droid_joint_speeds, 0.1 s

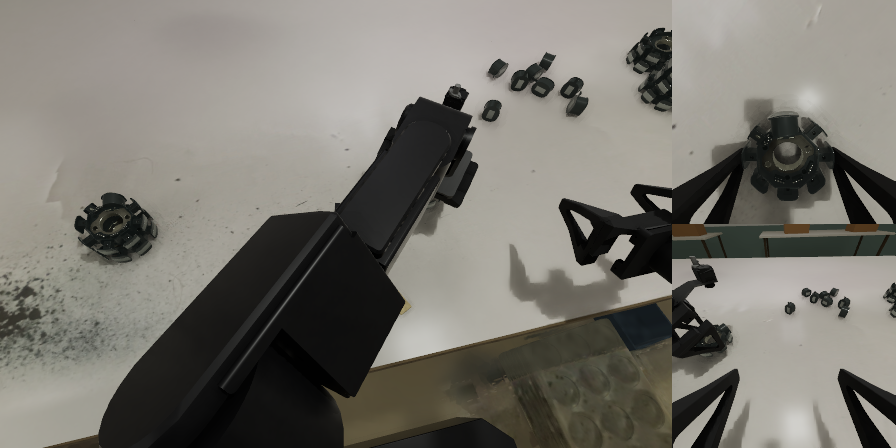R joints 2 5 -1 -112 -5 -1 42, 441 -226 112, 93 1 -38, 0 -100 0, 99. L joints 54 -1 -64 52 47 4 -64, 570 -49 32, 28 -22 -94, -65 -76 -2, 84. Camera 292 147 460, 47 -11 -88, -21 -98 1

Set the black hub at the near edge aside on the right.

[0.00, 0.00, 0.00, 0.00, 0.00, 0.00, 0.00, 0.01, 0.00, -0.01, 0.01, 0.00, 0.01, -0.01, 0.01, 0.27]
